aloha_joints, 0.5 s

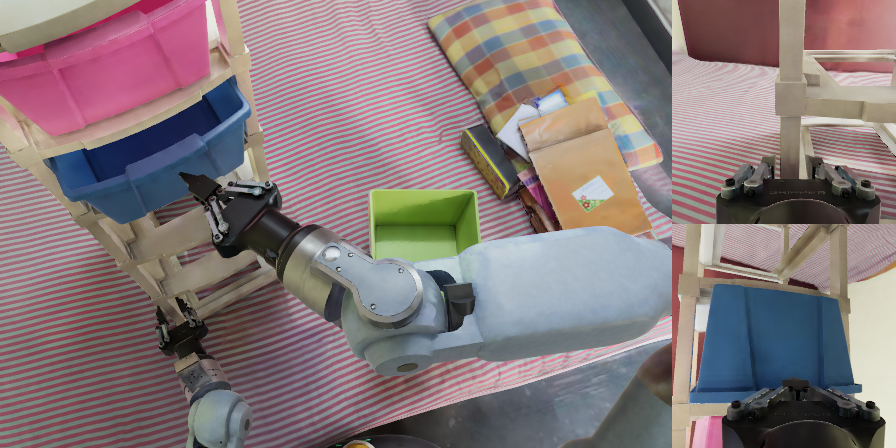R joints -103 -59 117 121 -37 7 -46, 443 156 667, 74 64 -21, -66 76 0, 0. L joints 78 -69 -19 -117 -29 17 -43, 484 317 132, 88 34 -35, 36 -93 -1, 33. Camera 106 45 1241, 40 -7 -91, -19 -98 0
[1.363, -1.199, -0.323, -2.034, -0.511, 0.295, -0.752, 0.32, -1.795, -1.023, 2.038, 2.104, -0.646, 0.115, -0.802, 0.00]

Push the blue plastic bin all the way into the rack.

[1.363, -1.199, -0.323, -2.034, -0.511, 0.295, -0.752, 0.33, -1.819, -1.059, 2.021, 2.078, -0.679, 0.097, -0.785, 0.00]
